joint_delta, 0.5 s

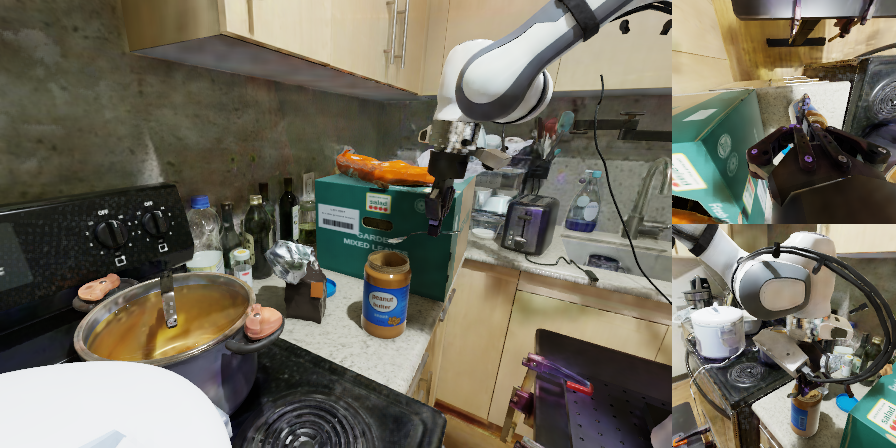R joints 5 -16 -25 -146 -6 135 -14, 423 -145 243, 6 3 -100, 5 100 4, 10. Camera 283 485 451, 50 -81 -31, -85 -53 2

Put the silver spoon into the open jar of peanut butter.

R545696554781523136537490
